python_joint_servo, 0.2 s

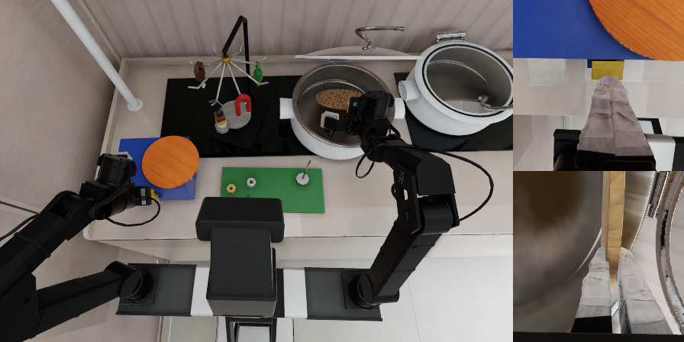R joints 6 107 -67 -14 -2 -90, 502 -284 150, 83 6 -55, 55 4 84, 9. L joints -20 69 -52 41 11 -20, 217 290 160, 44 2 -90, 6 -100 1, 0. Camera 9 -31 844, 37 2 -93, 3 -100 -1
right.servo_j([0.106, 1.867, -1.178, -0.238, -0.036, -1.564])
right.gripper.move(0.009)
left.servo_j([-0.346, 1.210, -0.903, 0.719, 0.185, -0.357])
left.gripper.move(0.000)

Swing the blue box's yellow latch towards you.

right.servo_j([0.102, 1.908, -1.190, -0.290, -0.033, -1.565])
right.gripper.move(0.000)
left.servo_j([-0.355, 1.210, -0.906, 0.724, 0.189, -0.361])
